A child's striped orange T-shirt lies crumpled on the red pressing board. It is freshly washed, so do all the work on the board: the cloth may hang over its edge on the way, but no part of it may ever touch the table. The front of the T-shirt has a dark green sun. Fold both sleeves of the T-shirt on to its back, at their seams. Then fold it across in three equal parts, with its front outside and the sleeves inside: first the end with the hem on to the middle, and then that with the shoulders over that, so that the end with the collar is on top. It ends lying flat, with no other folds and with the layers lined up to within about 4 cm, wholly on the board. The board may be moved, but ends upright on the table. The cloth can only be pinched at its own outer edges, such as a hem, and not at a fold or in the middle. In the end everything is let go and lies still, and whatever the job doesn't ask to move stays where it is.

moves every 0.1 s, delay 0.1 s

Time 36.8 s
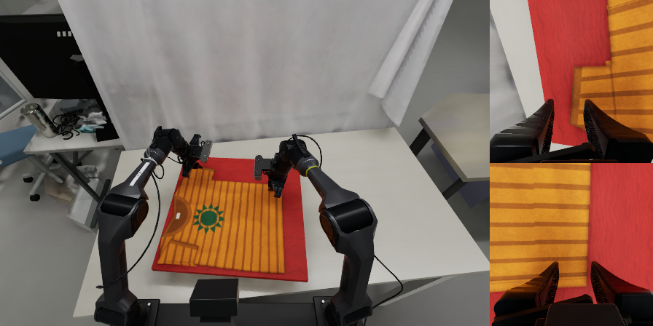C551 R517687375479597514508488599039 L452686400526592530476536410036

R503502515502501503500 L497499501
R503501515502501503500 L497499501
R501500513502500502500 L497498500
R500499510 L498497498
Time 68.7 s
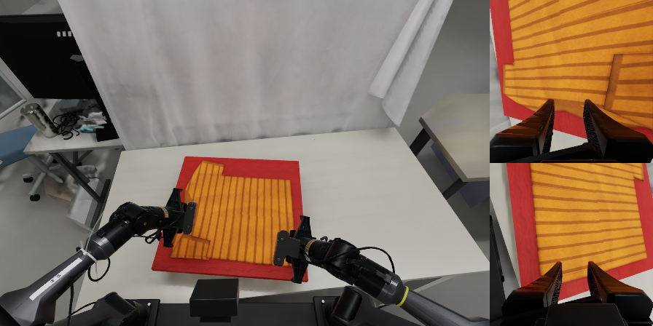C551 R522673315465582545522460589031 L450675339528586543484549414035

R488506529496505501500 L510499545500501500500
R489507529496505501495 L510501545500501501500
R489508530496505501495 L509502545
R489509529497505500500 L508503542499501501500
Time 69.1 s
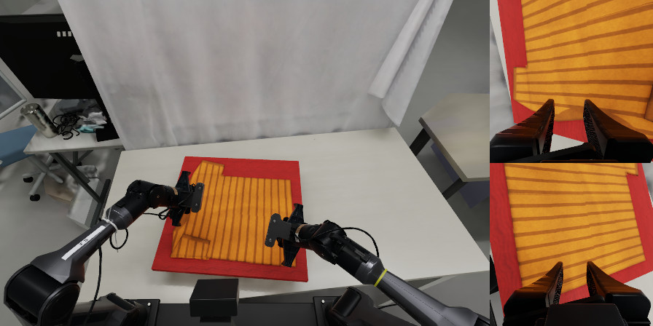C551 R518674325466583544528464589027 L453676354528586542483547414035

R489510529497506500500 L507504541
R490511529496506501500 L507505541498501501500
R490510530496506501500 L507506540498501501500
R490512530496506501494 L507507539497501502500
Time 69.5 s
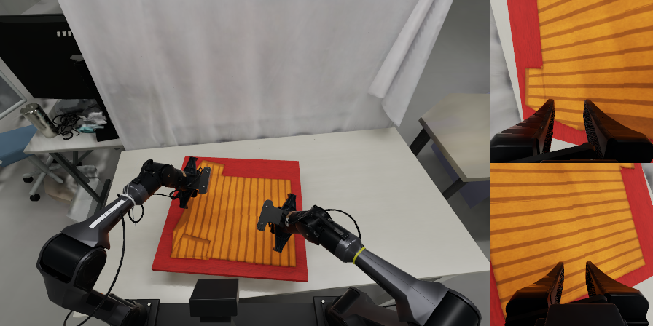C551 R515677335469585543534467588026 L456678369528587540481546413035

R490513529497506501494 L508508539497501502500
R490513528497506501500 L507509538498501501500
R490514529496506501500 L506509539498501501500
R490514529496507501500 L506509539498501502500
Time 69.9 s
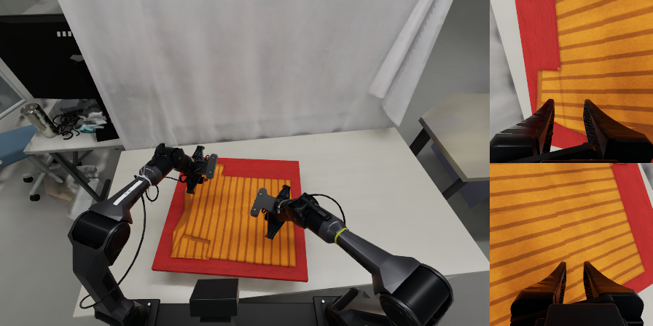C551 R512680345471586543539470587021 L459681383527589537480543412035

R491514527496507501500 L506508536
R494512518497505501500 L504506524498501501500
R495511515497504501495 L502505519
R496510514498504501495 L501504517
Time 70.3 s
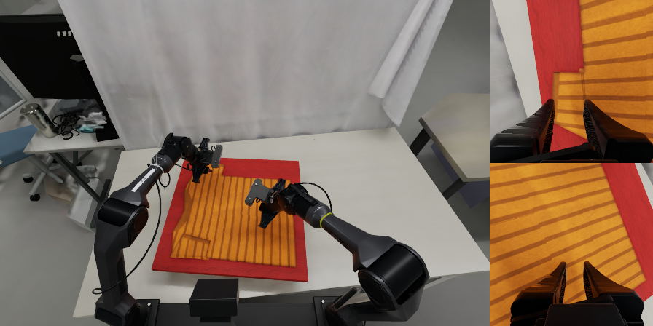C551 R509684353473587542544473585020 L461685395526590535479541411035

R496510513498504501500 L502502517499501501500
R496509511498503501500 L501502515
R497508509498503500500 L500501512
R497507508498502500500 L499501509
